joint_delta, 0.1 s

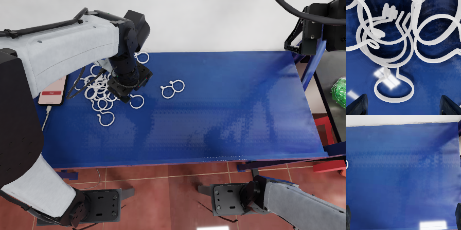R joints -13 77 97 -84 -6 -10, 271 -276 304, 45 0 -89, -2 -100 -1, 98. L joints -23 110 77 -57 1 -74, 319 89 44, 0 -1 -100, 77 -64 1, 69. Camera 51 -1 556, 34 -5 -94, -4 -100 3

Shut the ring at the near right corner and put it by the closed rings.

L498497497501499498499
